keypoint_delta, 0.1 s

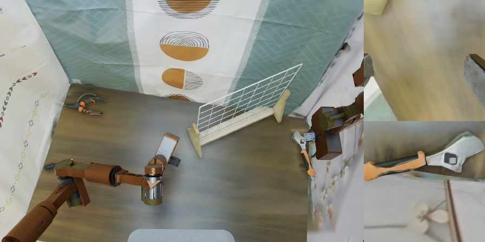R 468 1084 316, 1 100 -2, 2 2 100, 84. L -53 1060 274, 7 92 39, -42 38 -83, 57. Camera 1206, 0 94 35, 100 0 0

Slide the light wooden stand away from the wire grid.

R500500500500500500500500500 L502499499502499505499503497
